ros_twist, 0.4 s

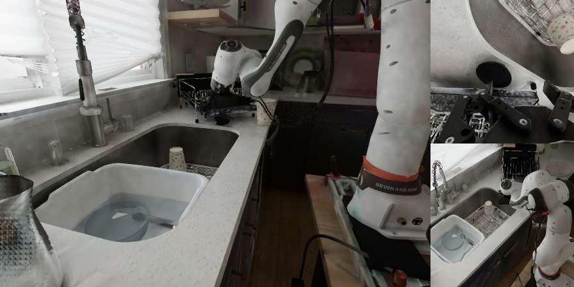R 558 -318 52, 30 -49 -82, 82 57 -4, 84. Camera 296 625 305, 25 -90 -37, -96 -26 0

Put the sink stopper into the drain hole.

twist: {linear: {x: -0.039, y: -0.031, z: 0.007}, angular: {x: 0.07, y: 0.00, z: 0.02}}
gripper: {position: 0.084}
